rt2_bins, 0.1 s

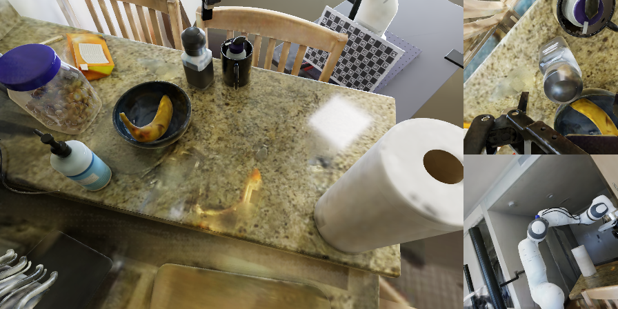R 580 -164 210, 14 -4 -99, 26 97 0, 87. Camera 871 272 545, -30 -34 -89, -75 66 0

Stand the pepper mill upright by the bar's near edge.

0 128 128 128 128 128 128 1
